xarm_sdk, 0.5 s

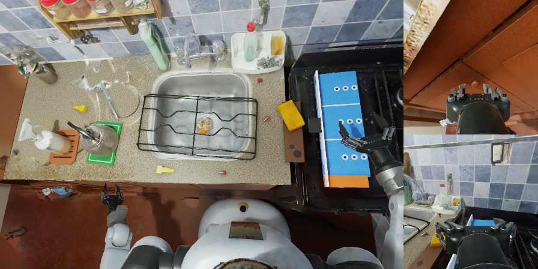R 422 -345 574, 94 24 -26, 25 -97 1, 102. L 213 637 228, 72 49 -50, 0 -71 -71, 48. Camera 148 7 1363, 26 16 -95, 3 -99 -16
right.set_servo_cartesian([421.7, -344.9, 574.0, 178.6, -75.1, 15.6])
right.set_gripper_position(850)
left.set_servo_cartesian([212.7, 637.3, 228.2, -125.1, -30.4, -36.0])
left.set_gripper_position(400)

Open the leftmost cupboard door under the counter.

left.set_servo_cartesian([227.3, 648.8, 214.6, -125.1, -30.0, -35.2])
left.set_gripper_position(0)
